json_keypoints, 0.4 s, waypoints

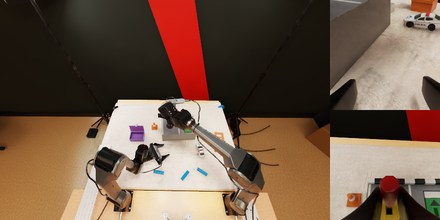R 419 38 266, 78 5 -62, 8 -100 2, 16. L 270 74 43, 45 -81 -38, -87 -49 1, 70. Camera -68 43 876, 63 4 -77, 2 -100 -3
{"right": {"points": [324.7, 31.7, 340.5, 417.1, 56.1, 265.7, 420.0, 19.9, 266.3]}, "left": {"points": [216.5, 171.4, 88.3, 230.7, 52.2, 43.3, 309.7, 96.1, 42.7]}}

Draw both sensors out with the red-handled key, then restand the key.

{"right": {"points": [261.6, 11.7, 382.5, 354.9, 39.7, 311.8, 358.8, 20.1, 312.0]}, "left": {"points": [215.9, 170.6, 88.5, 230.6, 51.3, 43.3, 310.4, 96.4, 43.0]}}
